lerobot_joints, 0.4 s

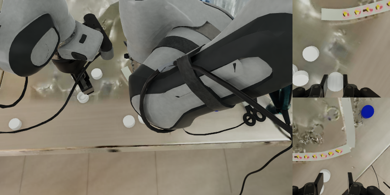R joints 65 9 -10 -137 4 146 103, 290 26 87, 0 0 -100, -78 -63 0, 45. L joints -4 3 -19 -153 1 156 40, 379 218 49, -1 -1 -100, -90 -44 2, 29. Camera -17 8 700, 47 7 -88, -3 -99 -10
{"right_j1.pos": 64.9, "right_j2.pos": 8.8, "right_j3.pos": -10.1, "right_j4.pos": -137.0, "right_j5.pos": 3.8, "right_j6.pos": 146.2, "right_j7.pos": 102.6, "right_grip.pos": 50, "left_j1.pos": -4.0, "left_j2.pos": 3.0, "left_j3.pos": -18.8, "left_j4.pos": -153.4, "left_j5.pos": 1.5, "left_j6.pos": 155.8, "left_j7.pos": 39.5, "left_grip.pos": 32}

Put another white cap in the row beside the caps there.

{"right_j1.pos": 64.9, "right_j2.pos": 8.8, "right_j3.pos": -10.1, "right_j4.pos": -137.0, "right_j5.pos": 3.8, "right_j6.pos": 146.2, "right_j7.pos": 102.6, "right_grip.pos": 51, "left_j1.pos": -2.1, "left_j2.pos": -10.4, "left_j3.pos": -14.8, "left_j4.pos": -164.6, "left_j5.pos": -4.8, "left_j6.pos": 154.2, "left_j7.pos": 51.9, "left_grip.pos": 0}
